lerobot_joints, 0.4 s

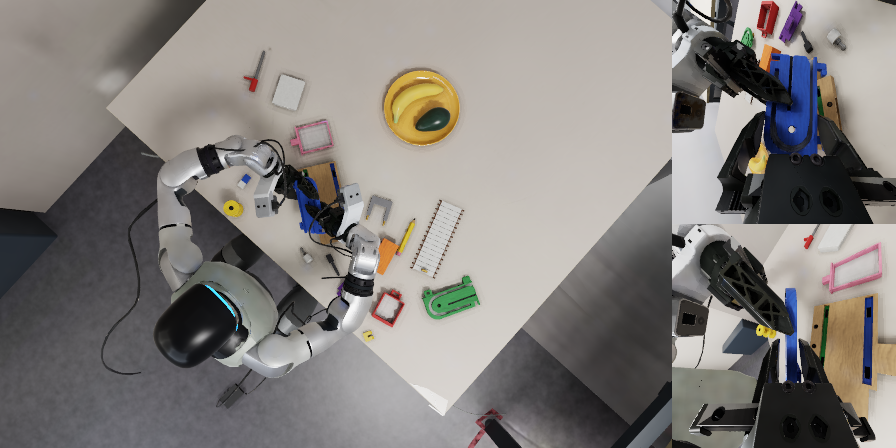R joints -60 -26 29 22 57 73 48, 290 39 138, -12 88 -47, 70 -26 -66, 23. L joints -55 63 -52 11 -11 -40 -58, 293 64 140, 11 -74 -67, -48 55 -69, 65. Camera 266 -65 1327, 3 3 -100, 71 -70 0
{"right_j1.pos": -59.7, "right_j2.pos": -25.8, "right_j3.pos": 29.2, "right_j4.pos": 22.3, "right_j5.pos": 56.8, "right_j6.pos": 73.1, "right_j7.pos": 48.0, "right_grip.pos": 28, "left_j1.pos": -55.4, "left_j2.pos": 63.2, "left_j3.pos": -51.6, "left_j4.pos": 11.5, "left_j5.pos": -11.2, "left_j6.pos": -39.7, "left_j7.pos": -58.4, "left_grip.pos": 79}

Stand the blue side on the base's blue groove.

{"right_j1.pos": -58.8, "right_j2.pos": -25.2, "right_j3.pos": 29.0, "right_j4.pos": 22.0, "right_j5.pos": 56.9, "right_j6.pos": 72.8, "right_j7.pos": 47.4, "right_grip.pos": 0, "left_j1.pos": -55.3, "left_j2.pos": 63.3, "left_j3.pos": -51.6, "left_j4.pos": 11.4, "left_j5.pos": -11.2, "left_j6.pos": -39.7, "left_j7.pos": -58.5, "left_grip.pos": 28}
